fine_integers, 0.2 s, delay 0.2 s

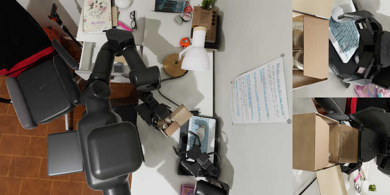R 322 -59 107, -41 85 -33, 90 44 2, 104. L 279 22 93, 36 -72 -60, -90 -44 0, 87. Camera 173 37 916, 5 18 -98, 96 -26 0
32182,-5946,10708,-10383,-16955,-7636,10364,27858,2171,9267,20860,-12969,10442,8657

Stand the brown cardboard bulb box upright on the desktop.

29526,-1127,8830,-10470,-16923,-7696,10382,27847,2160,9283,20855,-12974,10429,7188
